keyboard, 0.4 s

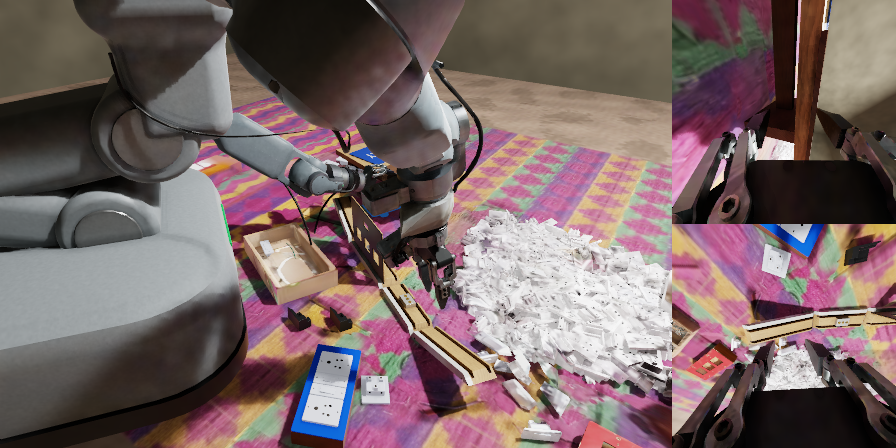R 168 490 585, 20 98 6, -32 0 95, 45. L 165 568 1163, 79 33 52, 28 -94 19, 64. Camera 663, 0 51 86, 100 0 0

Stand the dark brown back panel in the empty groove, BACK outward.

L> a17 r1 s11 x1
